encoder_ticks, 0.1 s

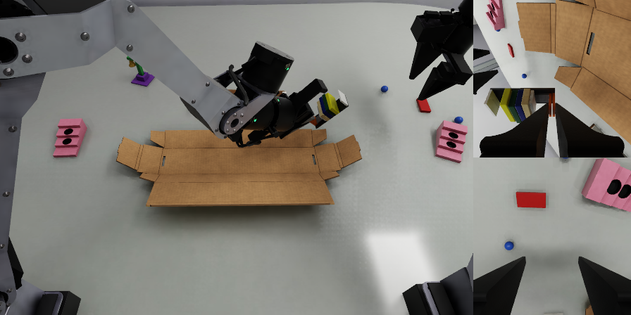R joints -15 124 97 -64 -9 -98, 402 -367 82, 2 16 -99, -99 11 -1, 64. L joints -50 123 64 25 5 -66, 331 -136 64, 46 -70 -55, 1 62 -79, 7. Camera -88 8 471, 62 -1 -78, -2 -100 0
1877,3463,3156,1315,1943,931,64,1476,3444,2778,2335,2100,1299,7

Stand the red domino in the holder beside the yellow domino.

1864,3502,3184,1330,1977,927,64,1476,3444,2778,2335,2100,1299,0
